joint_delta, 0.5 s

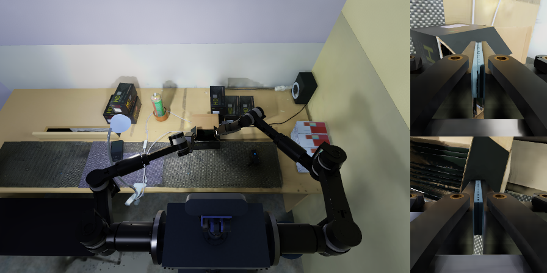R joints -5 84 -45 91 57 24, 630 -33 149, 34 35 -87, 29 -92 -26, 0. L joints 9 69 -84 139 -66 17, 613 122 150, 70 -5 -71, 71 2 70, 0. Camera -106 18 1300, 53 2 -85, 1 -100 -2

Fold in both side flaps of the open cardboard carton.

R490520520494493500500 L513533534514500495500
